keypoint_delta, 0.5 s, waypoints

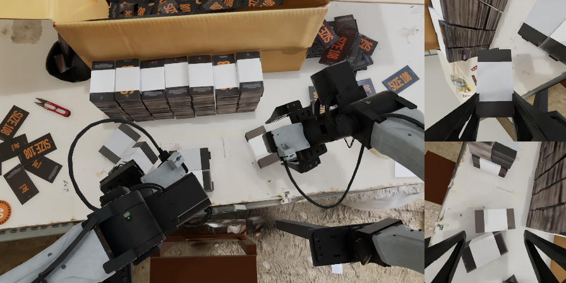R 151 632 143, -52 85 -3, -35 -18 92, 97. L -161 553 60, -37 78 51, 45 63 -63, 46. Camera 707, 0 97 22, 100 0 0

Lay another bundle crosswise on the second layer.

R496511498502500497499499505 L527495486564487540526533480
